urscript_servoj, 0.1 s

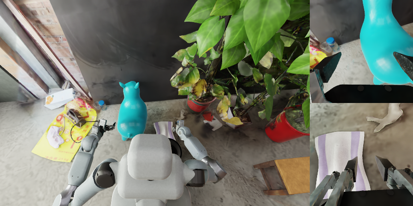R joints -54 54 -5 90 67 -41 30, 477 -215 101, 45 11 -88, 6 -99 -9, 38. L joints 104 -45 -58 -125 -45 36 7, 428 346 376, 79 -19 -58, -24 -97 -2, 101. Camera -103 -15 1605, 49 0 -87, 1 -100 1
servoj([-0.9456, 0.9469, -0.0872, 1.5727, 1.1626, -0.7230, 0.5320]) # right
rq_move(160) # right
servoj([1.8144, -0.7888, -1.0047, -2.1830, -0.7858, 0.6242, 0.1207]) # left
rq_move(0) # left

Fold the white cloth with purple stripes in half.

servoj([-0.8682, 0.9384, -0.1773, 1.5194, 1.2492, -0.7065, 0.5704]) # right
rq_move(197) # right
